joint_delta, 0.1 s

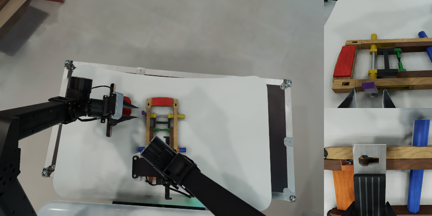R joints 54 111 64 -33 -4 -39, 199 -4 45, -1 16 -99, 100 6 0, 29. L joints -7 126 61 -2 65 69, 363 103 58, 3 -93 -37, -100 -4 0, 27. Camera 226 3 759, 22 1 -98, 7 -100 0

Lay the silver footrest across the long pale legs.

R500499503504495498471 L500500500500500500501
